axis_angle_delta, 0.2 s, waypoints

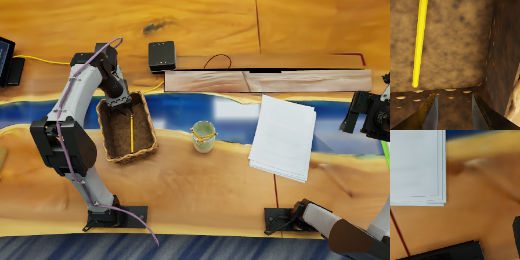R 225 -413 283, 45 -14 -88, -27 -96 1, 87. L 365 285 127, 6 -6 -100, 33 -94 8, 23. Camera 0 -1 851, 37 5 -93, 2 -100 -4

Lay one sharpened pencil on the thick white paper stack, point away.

right position: -1.2 -1.0 -0.1; rotation: -0.31 -0.69 -0.65 2.9
left position: -0.7 -4.1 3.0; rotation: -0.69 0.27 0.68 9.2; gripper: 2.4
